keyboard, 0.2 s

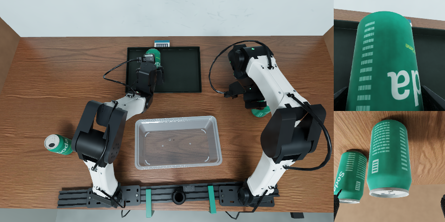R 344 664 310, 61 79 -8, 14 0 99, 100. L -76 720 472, 7 49 87, 99 -13 -1, 67. Camera 808, -2 94 35, 100 2 0

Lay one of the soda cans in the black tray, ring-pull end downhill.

L> x5
